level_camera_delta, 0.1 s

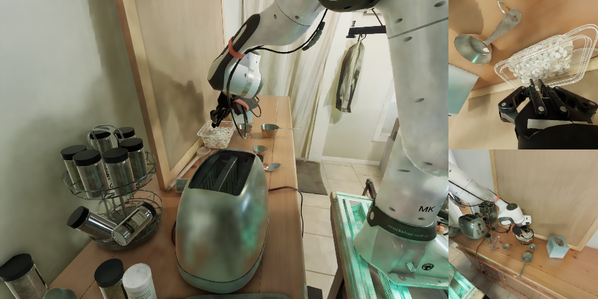R -42 341 941, -38 88 29, -61 -1 -79, 17. Camera 419, -1 44 90, 100 2 0

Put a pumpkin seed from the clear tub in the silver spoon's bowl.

R505510500499502499501
